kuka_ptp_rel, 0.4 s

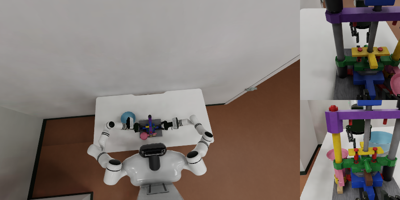R joints 29 90 44 43 140 -66 58, 291 -101 96, 2 85 -53, 100 -2 1, 28. L joints -24 -93 114 68 -97 -67 88, 292 92 109, -2 -71 -71, -100 2 0, 30. Camera 74 11 1396, 36 -2 -93, -10 -100 -1

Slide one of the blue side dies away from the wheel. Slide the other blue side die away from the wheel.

R: PTP_REL {A1 0.91, A2 2.08, A3 0.91, A4 -6.04, A5 0.76, A6 -3.74, A7 -3.55}
R: GRIP(28.4)
L: GRIP(30.9)
